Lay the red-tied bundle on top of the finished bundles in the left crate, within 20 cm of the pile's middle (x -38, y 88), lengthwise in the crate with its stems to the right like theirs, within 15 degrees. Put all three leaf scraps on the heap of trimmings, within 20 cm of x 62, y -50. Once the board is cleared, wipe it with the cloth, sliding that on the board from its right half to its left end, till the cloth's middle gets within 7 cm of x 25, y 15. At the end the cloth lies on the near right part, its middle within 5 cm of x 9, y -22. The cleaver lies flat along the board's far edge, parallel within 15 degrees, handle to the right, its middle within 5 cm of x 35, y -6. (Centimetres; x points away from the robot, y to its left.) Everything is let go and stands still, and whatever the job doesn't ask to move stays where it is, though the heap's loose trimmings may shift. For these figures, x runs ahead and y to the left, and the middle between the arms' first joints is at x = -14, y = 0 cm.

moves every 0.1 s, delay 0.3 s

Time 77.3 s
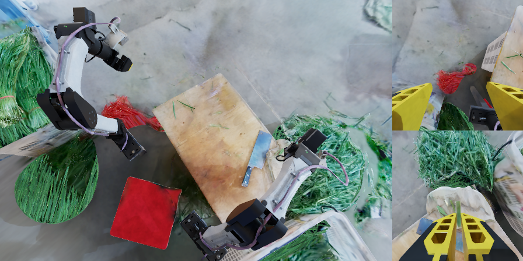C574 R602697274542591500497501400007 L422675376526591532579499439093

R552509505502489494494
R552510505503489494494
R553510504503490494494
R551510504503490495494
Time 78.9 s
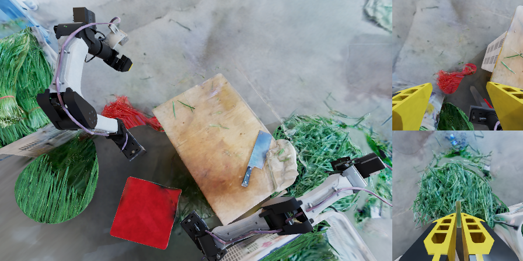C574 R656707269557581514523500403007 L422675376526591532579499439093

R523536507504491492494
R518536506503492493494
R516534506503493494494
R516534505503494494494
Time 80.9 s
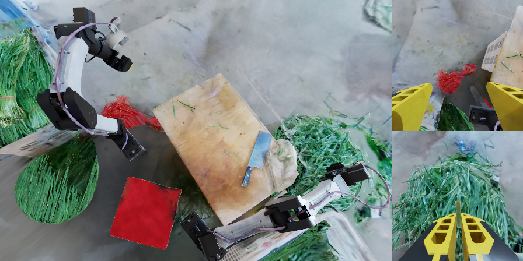C574 R669730269564573525538499407007 L422675376526591532579499439093

R500500502
R501496502
R500497501
R500498501
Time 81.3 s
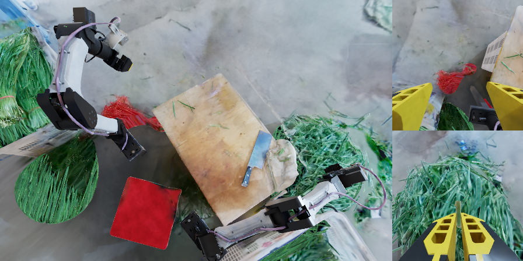C574 R670734269564572527539500408007 L422675376526591532579499439093

hold
hold
R500498499
R500498499
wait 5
R500498500
R500497500
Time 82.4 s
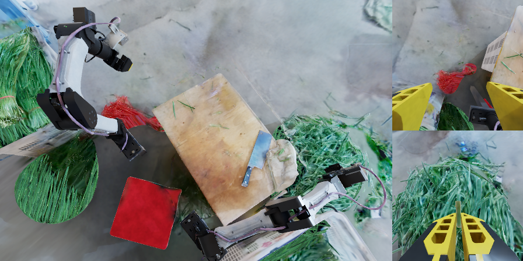C574 R670734269564572527539500408007 L422675376526591532579499439093

R501497501
R501500500
R501503500
R501506501
R501509501
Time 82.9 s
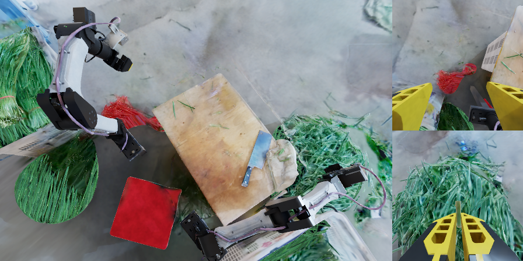C574 R670734269564572527539500408007 L422675376526591532579499439093

R501512501
R502514500
R501517500
R501520500
R501520500
R501520500
R501519501
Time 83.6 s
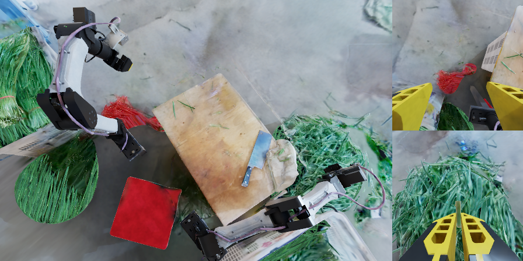C574 R670735269564572527539500408007 L422675376526591532579499439093

R501518501
R501517501
R502516501
R502517500
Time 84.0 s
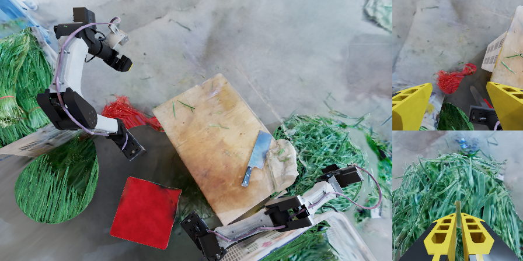C574 R669739269563573527539500408007 L422675376526591532579499439093

R501517500
R501515500
R500500500
hold
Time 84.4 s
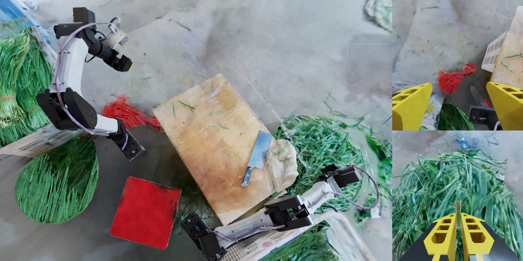C574 R670741269564572527539500408007 L422675376526591532579499439093

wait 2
R500500500500500500528
R500499500500500500528
R500497500500500500520
R500495500
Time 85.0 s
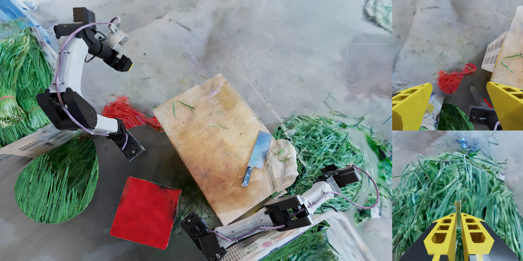C574 R670741269564572527539500408010 L422675376526591532579499439093

R499482500
R498470501
R492449503500502502500
R488429505500504503500
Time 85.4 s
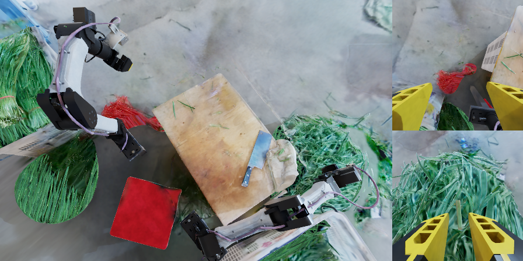C574 R670741269564572527539500408033 L422675376526591532579499439093

R483414507500506504500
R487429508500505502500
R481433511500506503500
R466447513499507506500
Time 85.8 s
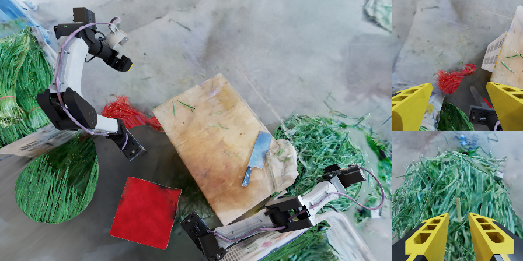C574 R667733268561575525538501407033 L422675376526591532579499439093

R453452513498509509500
R448458515498508508500
R450463517499508505500
R454473514500508504500
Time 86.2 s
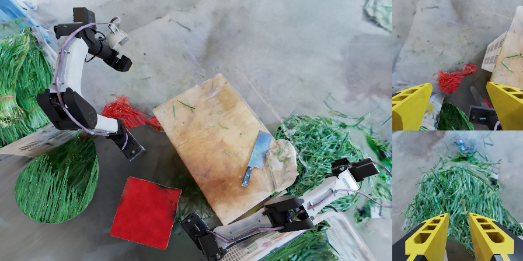C574 R662716272559578522533502406033 L422675376526591532579499439093

R457484510499508504500
R458488509499508503500
R459488510499508502500
R459484512500508501500
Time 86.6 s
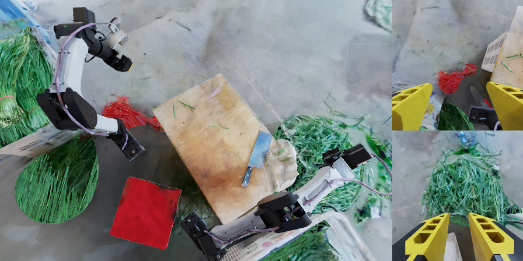C574 R646707279554582519529503404033 L422675376526591532579499439093

R460481514501508500500
R461481513501508500500
R460483512500508501500
R458485511500508502500
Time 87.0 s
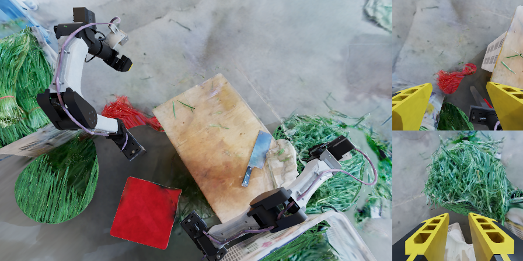C574 R632709283550585514525502403033 L422675376526591532579499439093

R457488509499508502500
R456489508499508503500
R456488508499508502500
R457488507499508502500
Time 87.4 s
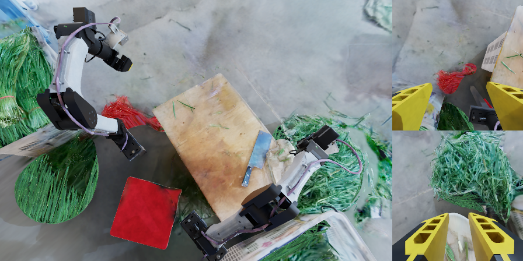C574 R619707289548587513521503402033 L422675376526591532579499439093

R456488506498508502500
R456488506498509503500
R457489506498509503500
R456490505497509503500
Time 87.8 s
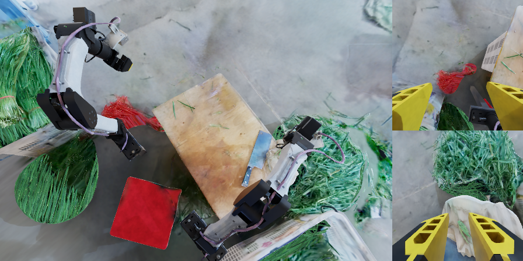C574 R606707294545589511517503402033 L422675376526591532579499439093

R456488505498508502500
R458486505498508502500
R458485506498508502500
R459484505498509502500
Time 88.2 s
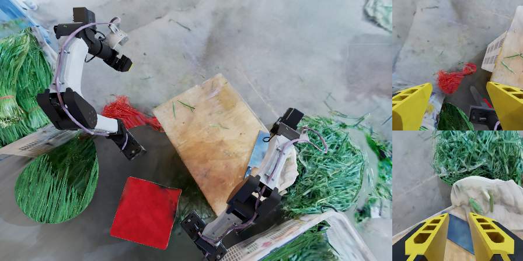C574 R592707299541591507513502401033 L422675376526591532579499439094

R460484506499509501500
R459488506498508501500
R458491506497508502500
R459492506497508502500
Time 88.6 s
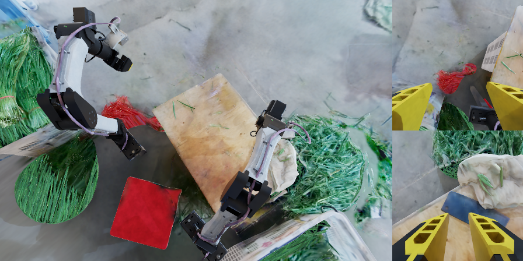C574 R578706303537593505508502400033 L422675376526591532579499439094

R460497506496508502500
R459507504494508503500
R459513502493508504500
R458517502493508504500
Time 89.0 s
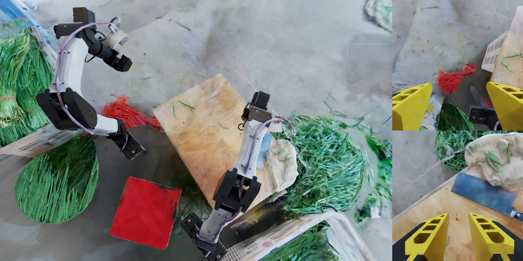C574 R564702309535593506504505400033 L422675376526591532579499439094

R459518502493508504500
R462517503494507504500
R472514499494506504500
R479515496494506503500
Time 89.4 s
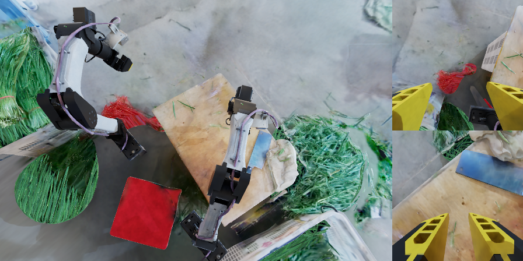C574 R551704314532595503499504400033 L422675376526591532579499439094

R483516494495506503500
R484517494495505503500
R484517495495503502500
R485517495494502502500
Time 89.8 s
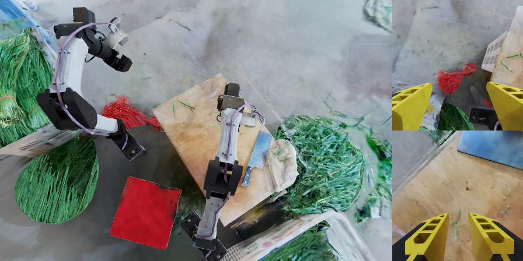C574 R543708317529596501494503400033 L422675376526591532579499439094

R487516495494502502500
R489515495495502501500
R491512496495502501500
R490510496496502501500
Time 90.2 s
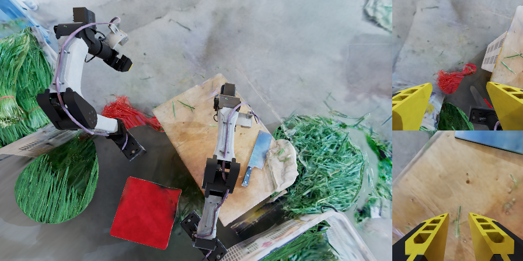C574 R539711317527596500492502400033 L422675376526591532579499439094

R491510496496502501500
R492509494495501500500
R494507494495501500500
R496507494495501500500
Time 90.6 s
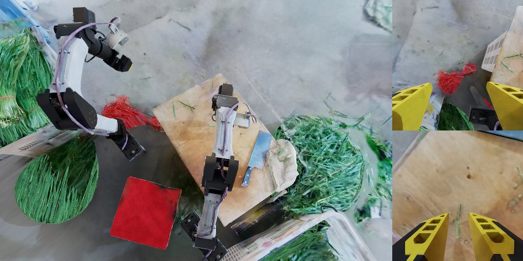C574 R537714318525597499490502401033 L422675376526591532579499439094

R497505494496501500500
R497505493495500500500
R497504493495500499500
R497504493496500499500
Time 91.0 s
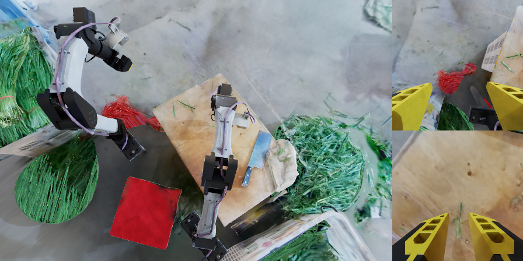C574 R536715318525597499489502401033 L422675376526591532579499439094

R498503493496500499500
R499501495
R501501495
R502501498
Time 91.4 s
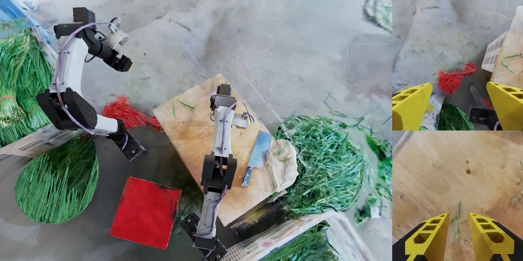C574 R535715317524597497489500401033 L422675376526591532579499439094

R502500500
R502500500
hold
hold
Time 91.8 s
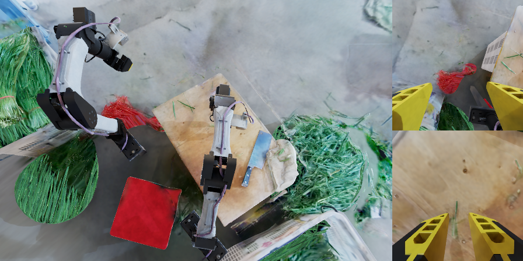C574 R535716316525597495489497401033 L422675376526591532579499439094

hold
R500502502
R500505503
R500508504
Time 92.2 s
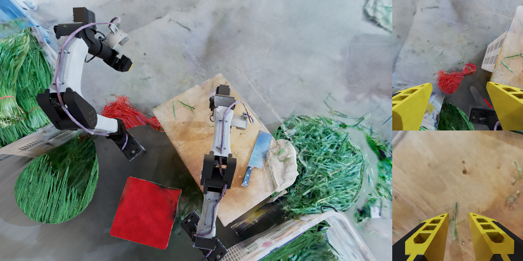C574 R535716316525597494489497401033 L422675376526591532579499439094

R499510505
R499510506
R499510507
R499507507
R499508506
R499509505
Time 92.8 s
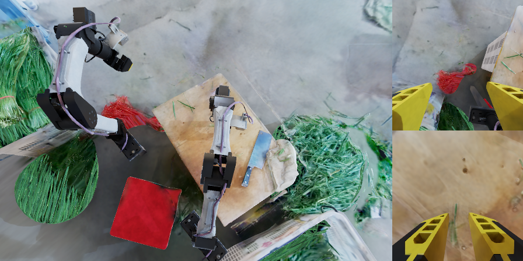C574 R535719316525596493489495401033 L422675376526591532579499439094

R499510504
R499513503
R499515501
R499515501
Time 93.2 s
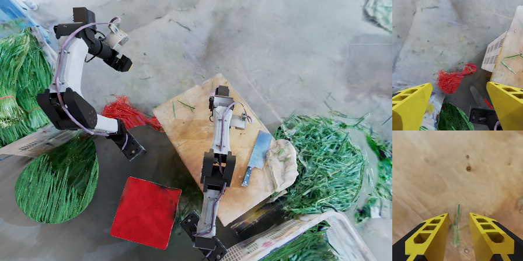C574 R535720317525597494489497401033 L422675376526591532579499439094

R500500500
R500500500500500500500
hold
hold
